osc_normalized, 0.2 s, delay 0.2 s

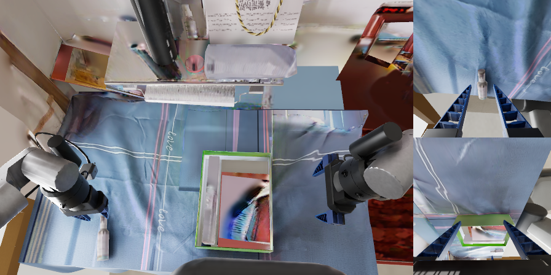R 325 -216 154, 1 25 -97, -100 2 -1, 100. L 257 384 65, -20 -3 -98, 16 -99 0, 49. Camera 144 -11 935, 39 10 -92, 5 -100 -8

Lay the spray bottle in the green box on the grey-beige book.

[0.000, 0.000, 0.000, 0.000, 0.000, 0.000, -1.00, -0.019, -0.002, -0.074, 0.000, 0.000, 0.000, 0.00]
